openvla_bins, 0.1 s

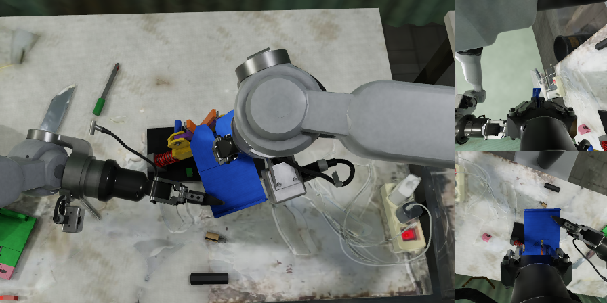R 17 -2 782, -13 13 98, -94 31 -16, 48. L -15 83 783, 98 20 6, -9 13 99, 5. Camera 996, 0 -35 -94

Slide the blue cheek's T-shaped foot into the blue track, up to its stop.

129 127 121 128 128 128 135 128 127 127 129 129 127 0
